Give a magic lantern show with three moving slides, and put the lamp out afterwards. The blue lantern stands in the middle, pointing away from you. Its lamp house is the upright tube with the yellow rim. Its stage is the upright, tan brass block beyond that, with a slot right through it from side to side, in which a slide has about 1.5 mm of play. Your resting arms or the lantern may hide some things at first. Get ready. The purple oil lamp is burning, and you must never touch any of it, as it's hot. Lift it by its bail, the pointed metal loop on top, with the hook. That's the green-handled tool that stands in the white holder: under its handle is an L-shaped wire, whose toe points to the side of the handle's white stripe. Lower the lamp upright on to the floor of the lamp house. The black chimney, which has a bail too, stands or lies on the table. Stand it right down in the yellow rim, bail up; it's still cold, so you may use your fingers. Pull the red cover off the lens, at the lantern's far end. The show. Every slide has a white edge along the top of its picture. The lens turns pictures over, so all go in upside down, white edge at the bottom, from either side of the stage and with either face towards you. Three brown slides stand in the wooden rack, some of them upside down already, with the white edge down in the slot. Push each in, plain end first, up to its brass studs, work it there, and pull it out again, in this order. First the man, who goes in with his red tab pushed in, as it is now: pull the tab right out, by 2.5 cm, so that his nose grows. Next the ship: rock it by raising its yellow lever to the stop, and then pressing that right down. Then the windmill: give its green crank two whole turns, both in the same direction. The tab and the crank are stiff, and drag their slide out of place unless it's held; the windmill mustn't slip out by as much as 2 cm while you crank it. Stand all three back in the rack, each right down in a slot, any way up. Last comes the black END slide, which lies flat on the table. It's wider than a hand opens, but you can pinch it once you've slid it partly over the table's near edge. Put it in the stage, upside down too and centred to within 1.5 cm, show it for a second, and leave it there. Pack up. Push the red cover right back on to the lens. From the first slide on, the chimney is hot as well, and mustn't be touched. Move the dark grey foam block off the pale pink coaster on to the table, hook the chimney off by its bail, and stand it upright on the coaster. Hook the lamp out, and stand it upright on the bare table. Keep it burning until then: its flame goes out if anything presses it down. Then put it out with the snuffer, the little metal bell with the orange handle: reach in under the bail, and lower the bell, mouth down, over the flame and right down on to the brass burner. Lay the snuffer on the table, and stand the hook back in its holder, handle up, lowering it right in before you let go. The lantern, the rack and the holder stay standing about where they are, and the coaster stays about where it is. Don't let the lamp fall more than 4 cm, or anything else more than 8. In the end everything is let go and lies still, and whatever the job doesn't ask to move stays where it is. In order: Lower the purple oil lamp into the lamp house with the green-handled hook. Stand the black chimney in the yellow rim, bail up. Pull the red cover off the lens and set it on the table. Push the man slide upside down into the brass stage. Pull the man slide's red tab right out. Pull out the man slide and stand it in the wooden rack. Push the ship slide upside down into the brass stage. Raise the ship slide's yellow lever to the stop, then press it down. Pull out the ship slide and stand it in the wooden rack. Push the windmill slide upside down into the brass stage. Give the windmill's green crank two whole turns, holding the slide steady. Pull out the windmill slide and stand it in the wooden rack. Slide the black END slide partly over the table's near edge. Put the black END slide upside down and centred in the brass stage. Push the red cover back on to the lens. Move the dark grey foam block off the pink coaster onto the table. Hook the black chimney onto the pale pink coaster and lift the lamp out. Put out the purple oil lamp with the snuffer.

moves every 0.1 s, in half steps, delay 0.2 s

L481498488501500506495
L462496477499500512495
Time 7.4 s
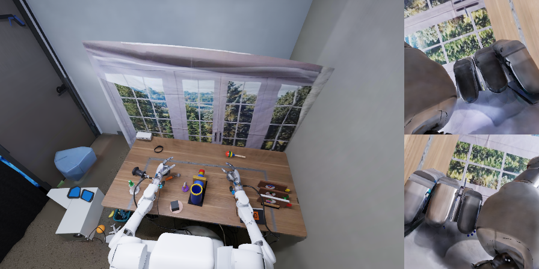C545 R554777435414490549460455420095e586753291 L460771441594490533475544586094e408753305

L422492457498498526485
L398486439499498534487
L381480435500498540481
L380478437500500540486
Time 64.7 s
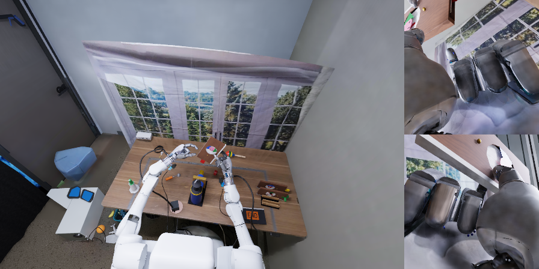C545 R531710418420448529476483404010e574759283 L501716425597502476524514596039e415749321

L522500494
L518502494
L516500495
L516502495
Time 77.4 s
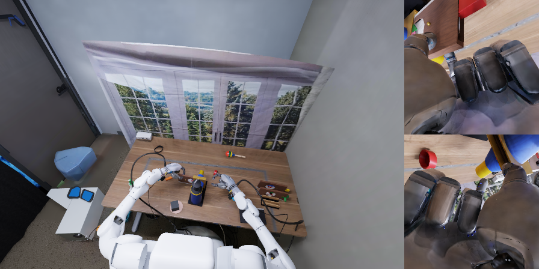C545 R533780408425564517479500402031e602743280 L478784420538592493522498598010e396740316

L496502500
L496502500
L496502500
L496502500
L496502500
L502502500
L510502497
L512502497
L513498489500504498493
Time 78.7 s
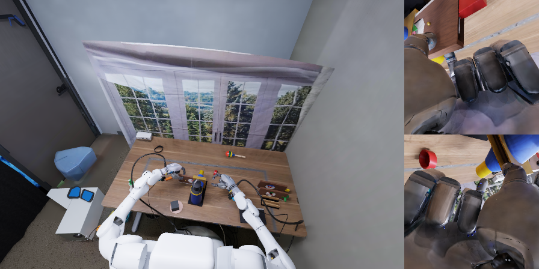C545 R533781408425564517479500402031e602743280 L478784419538592494521498598010e396740315

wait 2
L498500500500502498493
L494502503
L490502505500504498493
L490502505500504496493
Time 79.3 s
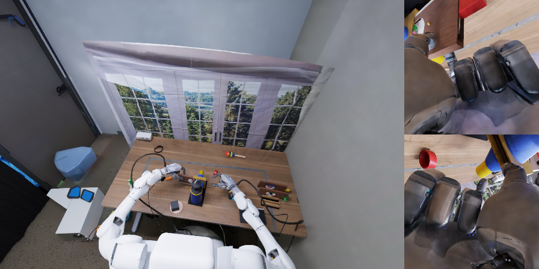C545 R533781408425564517479500402031e602743280 L478784419538592494521498598010e396740315

L494500505
hold
hold
hold
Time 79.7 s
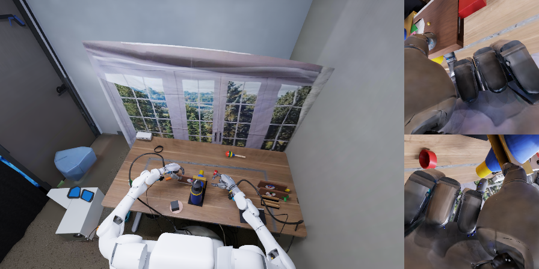C545 R533781408425564517479500402031e602743280 L476784420539592492523498597010e396740316

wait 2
L508498499
L514498497
L516498497
L516500497
L516502497
L518502496
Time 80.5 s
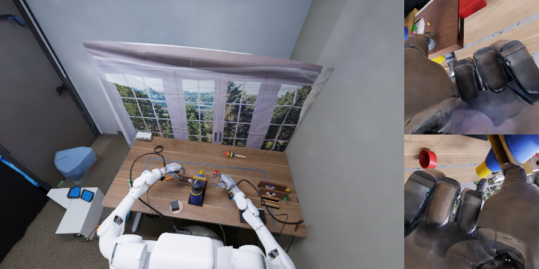C545 R533781408425564517479500402031e602743280 L478784420540592493523498597010e396740317

L516502497
L516500495
L516500495
L518502494
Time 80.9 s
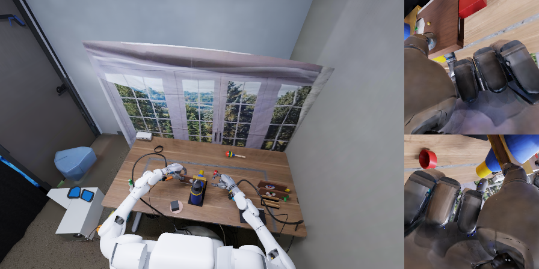C545 R533781408425564517479500402031e602743280 L481784419540591493523498597010e397741317

L518502496
L516502497
L516500497
L516500495
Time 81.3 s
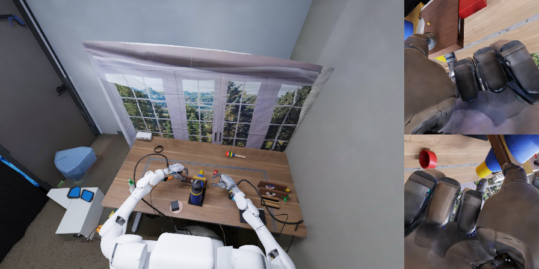C545 R533781408425564517479500402031e602743280 L484784419540591493523498597010e398742317

L516500497
L516502497
L518502494
L516500497
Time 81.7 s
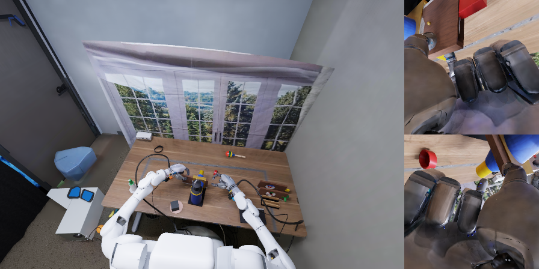C545 R533781408425564517479500402031e602743280 L486784418540591493523498597010e399742317

L516500497
L516500495
L516500495
L516500497
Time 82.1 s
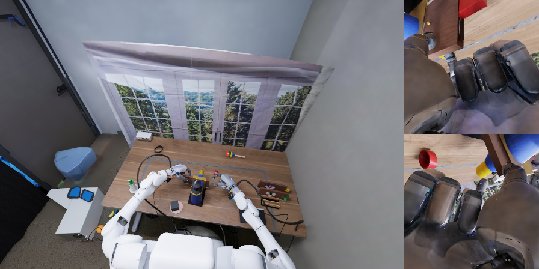C545 R533781408425564517479500402031e602743280 L489784418540591493523498597010e400743317

L518502496
L516500497
L510500497
L506500497
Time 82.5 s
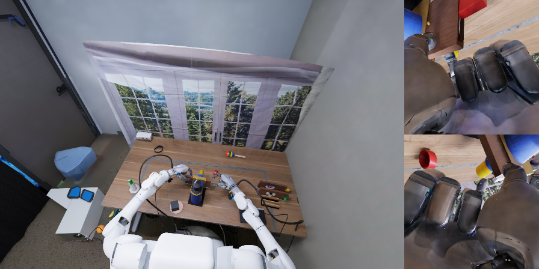C545 R533781408425564517479500402031e602743280 L491784417540591493523498597010e401744317

L506500497
L500500500
hold
hold
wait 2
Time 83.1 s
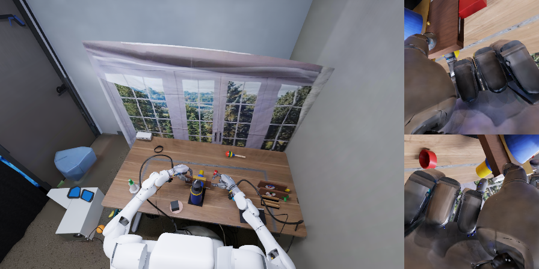C545 R533781408425564517479500402031e602743280 L491784417540592493523498597010e401744317

L500500500500500500514
L500500500500500500510
L500500500500500500506
hold
hold
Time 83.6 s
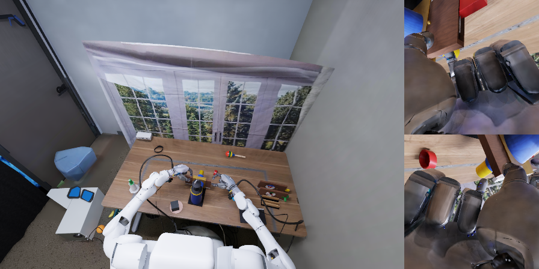C545 R533781408425564517479500402031e602743280 L492784417540591493523498597015e401744317

hold
L500500500500500500518
L500500500500500500518
L500500500500500500509
hold
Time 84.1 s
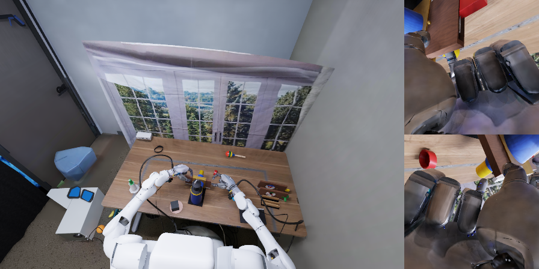C545 R533781408425564517479500402031e602743280 L492784417540591493523498597027e401744317

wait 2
L494484501
L486470503
L465456511496500496500
L450450519493500493500
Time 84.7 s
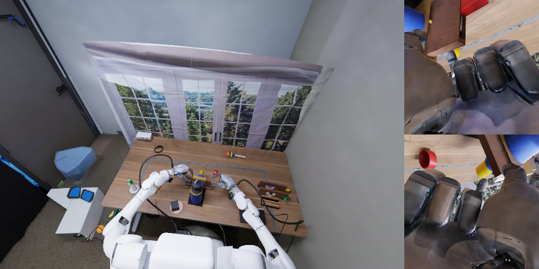C545 R533781408425564517479500402031e602743280 L491782417540591492524498597031e401743317

L430470527491500487500
L420494527490500483500
L420536522492494479500
L429556517496492474500
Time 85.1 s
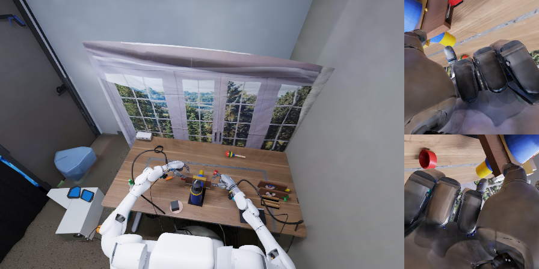C545 R533781408425564517479500402031e602743280 L483775419547587486525502597031e398740319

L452562502496492478500
L474556498497492484500
L492530497499496490500
L498516496
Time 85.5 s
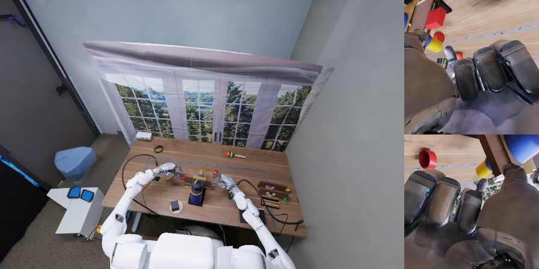C545 R533781408425564517479500402031e602743280 L471783422561578487521500598031e399741319

hold
hold
hold
R486510503 L508512497
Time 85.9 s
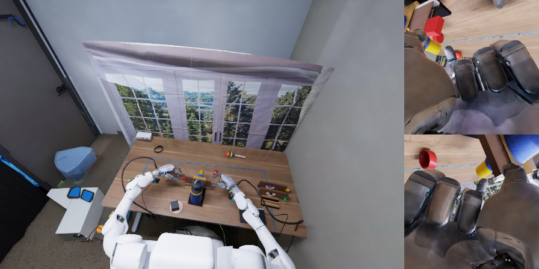C545 R533781408425564517479500402031e602743280 L471786421563576487520500598031e400742319

R476520504 L516522495
R472522503 L520526494
R478518504 L516520495
R482514504 L512514497
R484512503 L510510499
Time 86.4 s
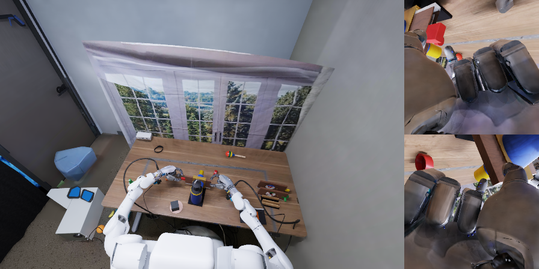C545 R529784409425564516479501402031e600745281 L473790421563576487520500598031e402743319

R486510503 L508512497
R488510503 L508510499
R488510503 L508510499
R486510503 L508508499
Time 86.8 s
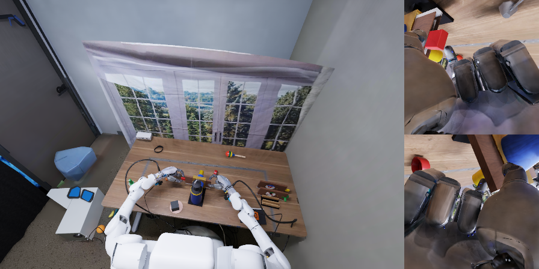C545 R526786409425564516479501402031e598746282 L475792420563576487520500598031e403744319

R490506501500500500468 L506504499500502500467
R496502500500500500468 L502500500500502500467
R498500500498500500493 L500500502500500502493
R498500500498500500493 L500500500500500500493
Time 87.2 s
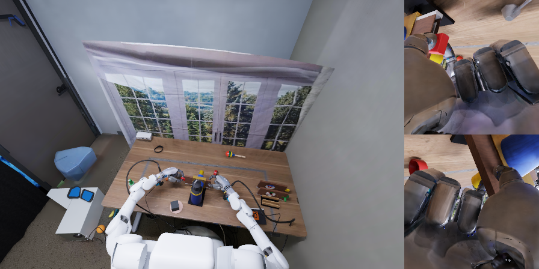C545 R525787410425564517479501402010e597747283 L476793420563576487520500598009e404744319

R498500500500500500493 L500498500500500500493
hold
hold
hold
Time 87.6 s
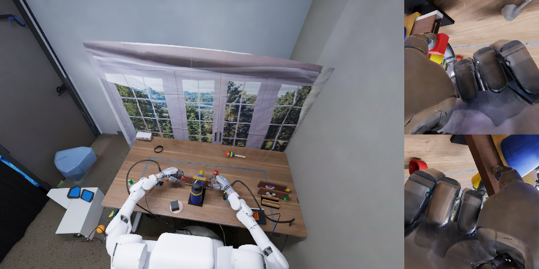C545 R525787410425564516479500402010e597747283 L476793420563576487521500598009e404744320

hold
L490500503
L482500504
L474500506
L472500507
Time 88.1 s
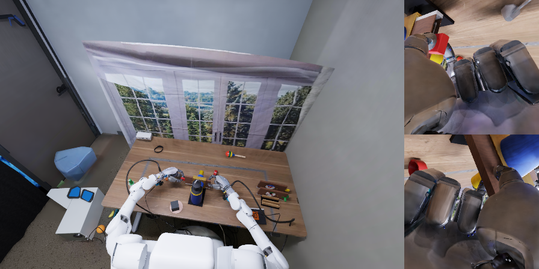C545 R524787410425564516479500402010e597747283 L476793420563576487521500598009e404744320

L480500506
L482500506
L482500506
L480500506
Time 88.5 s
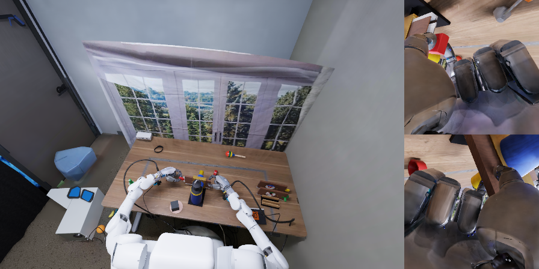C545 R524787410425564516479500402010e597747283 L472793421563576487521500598009e403743321

L480500506
L480500506
L480500506
L482502506
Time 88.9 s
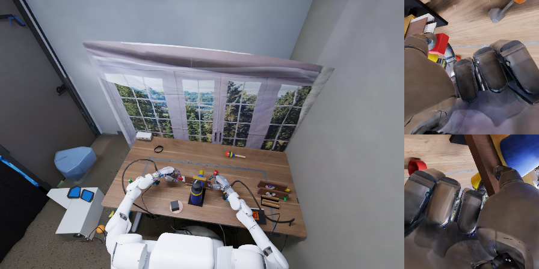C545 R524787410425564516479500402010e597747283 L470793421563576486521500598009e403742322

L482504506
R504502500 L485504507
R504502500 L485504507
R504502502 L485504507
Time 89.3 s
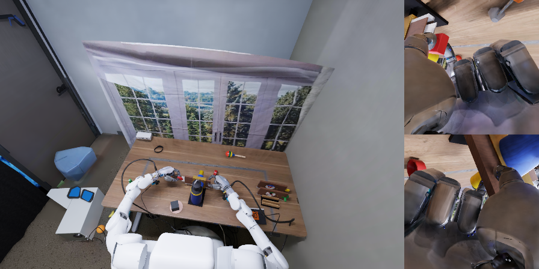C545 R524787410425564516479500402010e597747283 L469793421564576486522499598009e403741323

R504502502 L485504507
R504502502 L485504507
R504502502 L485504507
R504502502 L485504507
R504502502 L494504505
R504502502 L504504502
L502504502500498502514
L500502500500500502510
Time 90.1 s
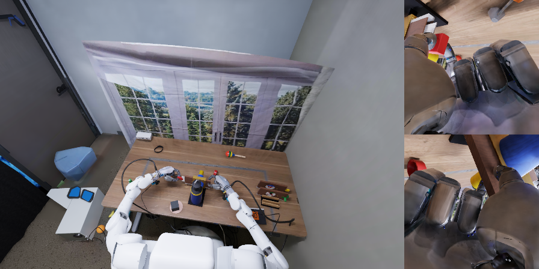C545 R524787410425564516479500402010e597747283 L470793421564576486522500598009e403741323

L498502500500500500524
L498502500500500500519
L498502502500500500510
hold
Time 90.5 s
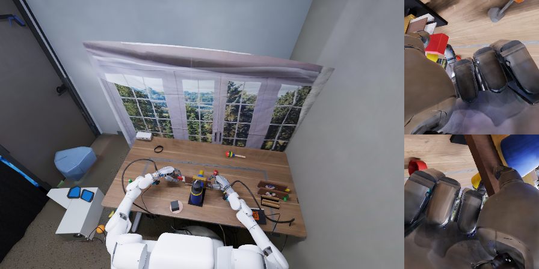C545 R524787410425564516479500402010e597747283 L470793421563576486521500598028e403742322

hold
hold
hold
L490486501
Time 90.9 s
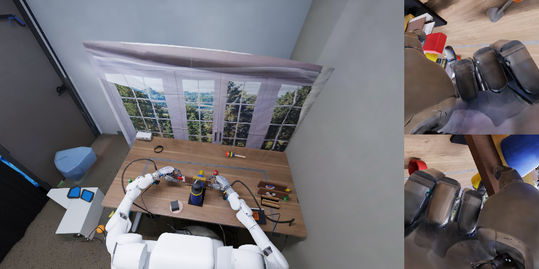C545 R524787410425564516479500402010e597747283 L469793422563576487521500598032e403741322

L478472504
L481452508501500508500
L493442507501500514500
L536426499504504524500
L566426494505506534500
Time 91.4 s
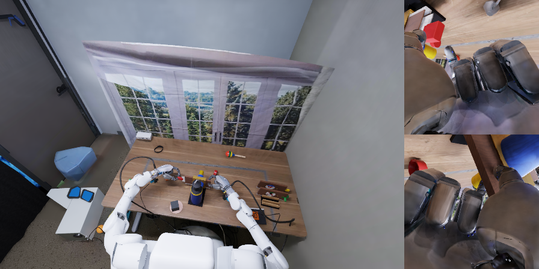C545 R524787410425564516479500402010e597747283 L467787423561578486521501598032e400740321

L589442482509506533500
L592462477511502531500
L575488469508498521500
L559496466507498511500
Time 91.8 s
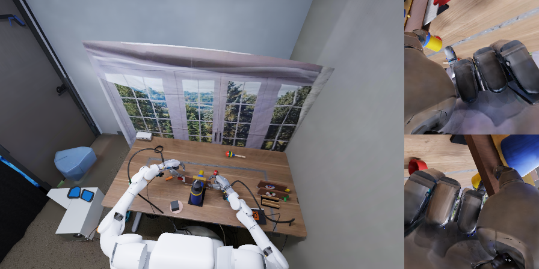C545 R524787410425564516479500402010e597747283 L479776422541590489522502598032e397738320

L528506477503500506500
L513506485
L500504496
hold
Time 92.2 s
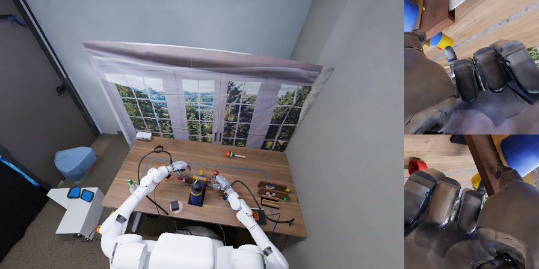C545 R524787410425564516479500402010e597747283 L488775418534594493521499598032e398740318

L498504498
L498504498
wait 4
R500500498500500500514 L506522495500498500500
R500500498500500500508 L511542493500496500500
R500500500500500500518 L517550490
R498500500500500500514 L519546490
R510490497500500500515 L514524495500500498466
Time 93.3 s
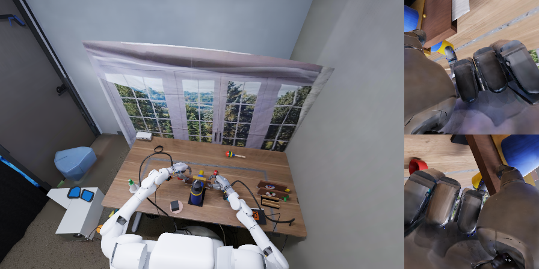C545 R525787410425564516479500402017e597747283 L489780417534594494520499598032e399742317

R522480494500500500509 L508510497500500498466
R520484496500500500505 L504500500500500500492
R516486497 L504500498500500500494
R516486495 L504500498500500500494
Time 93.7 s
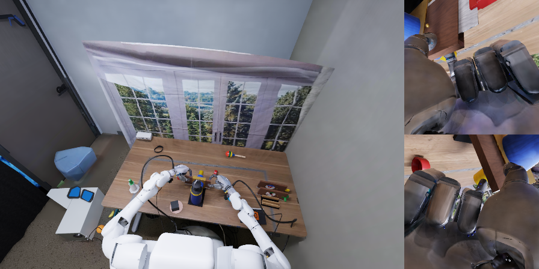C545 R527785409425564516479500402034e599746282 L490784417534594494519499598009e400743316

R518484496 L504500498500500500494
R514486497 L504500498
R510488497
R510488497
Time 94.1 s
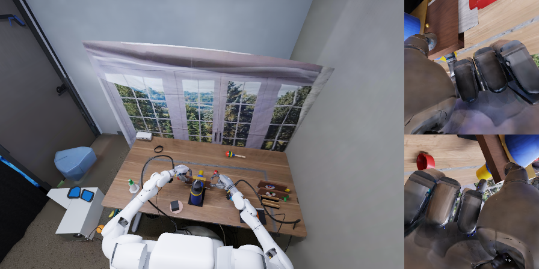C545 R530783409425564516479500402034e601744281 L491785416534594494519499598009e400743316

R510488497
R510490495
R506494497
hold
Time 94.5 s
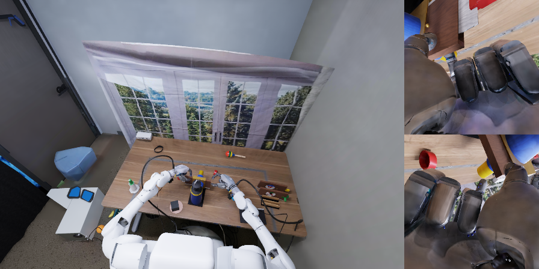C545 R532781408425564516479500402034e602743280 L491785416534594494519499598009e400743316

hold
hold
R498480500503500510500 L482500504
R498462500504500518500 L465500507
R498434504505502532500 L441500513
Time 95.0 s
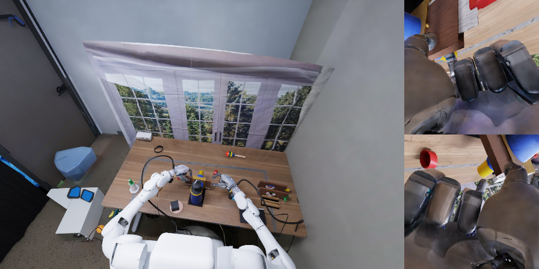C545 R533779408424563516479500402034e602743279 L491784416534594494519499598009e400743316

R496412504508502543500 L427500519
R498404504510502547500 L419502520
R501408506508504545500 L420500522
R499408506508504545500 L420500522
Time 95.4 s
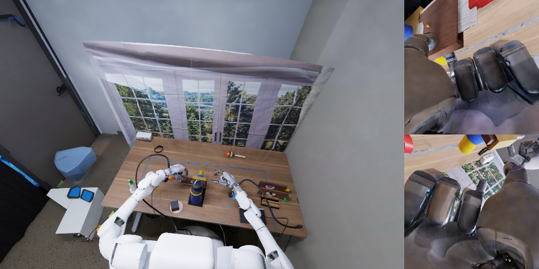C545 R531765408411542519479499402034e600745278 L481784418534594493520500598009e396740315

R496404504508502545500 L422498523
R496404504508502547500 L422498523
R494404505508502547500 L420496523
R492406505508502543500 L420494525
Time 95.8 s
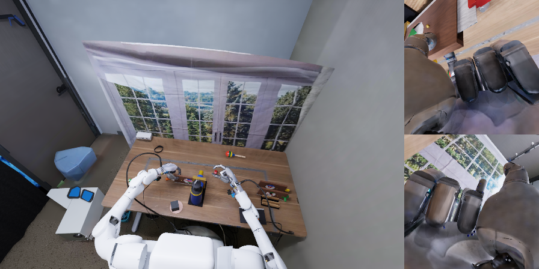C545 R531745409403510522478497403034e595749277 L468785420534594493520500598009e392736315

R492408505510502541500 L422492525
R494432501507500531500 L443474533501498492494
R494458501504500520500 L462454544501498484494
R496480502503500510500 L489420553499496472494
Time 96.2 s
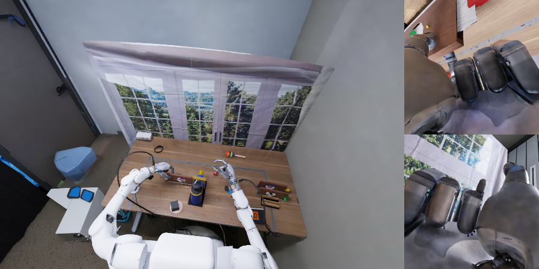C545 R530728409405480523478496403034e587754278 L455785423535593492520501598009e390733317

R496490500 L509398557498496462494
L534386543498498454494
L551382527496498452494
L568390500494498452494
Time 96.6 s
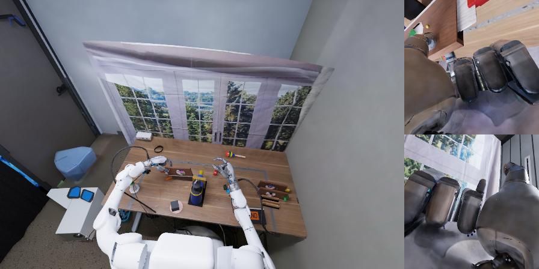C545 R530724410406473522478496403034e585755278 L455771430554583490519499598009e393732323

L577396483492500455494
L585410464492502457494
L588418458490502459494
L592422453488502457494
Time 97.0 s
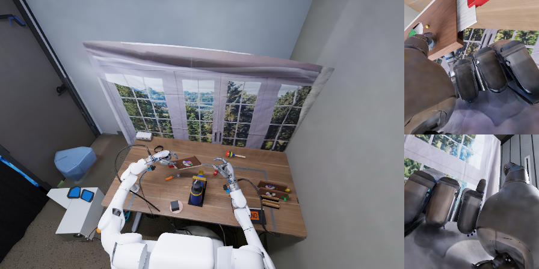C545 R530724410406473522478496403034e585755278 L469749429579560486519498598009e397736323

L594424453486502455494
L587434460484502455494
L579440467484502455494
L554458481487500467494
